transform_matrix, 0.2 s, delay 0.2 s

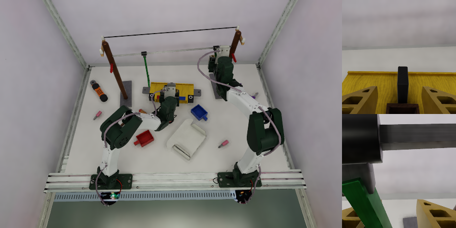R 530 -219 274, 98 -5 -19, -5 -100 1, 32. L 445 15 126, 98 -7 -18, -7 -100 0, 43. Camera -172 10 950, 50 0 -87, -1 -100 -1
right matrix: 0.193 -0.048 0.980 0.530 -0.003 -0.999 -0.048 -0.219 0.981 0.006 -0.193 0.274; gripper: 0.032
left matrix: 0.177 -0.068 0.982 0.445 -0.016 -0.998 -0.066 0.015 0.984 -0.004 -0.177 0.126; gripper: 0.043

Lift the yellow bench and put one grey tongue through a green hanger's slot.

right matrix: 0.179 0.057 0.982 0.485 0.017 -0.998 0.055 -0.217 0.984 0.007 -0.180 0.271; gripper: 0.037
left matrix: 0.174 -0.076 0.982 0.467 -0.016 -0.997 -0.074 0.008 0.985 -0.002 -0.175 0.105; gripper: 0.044
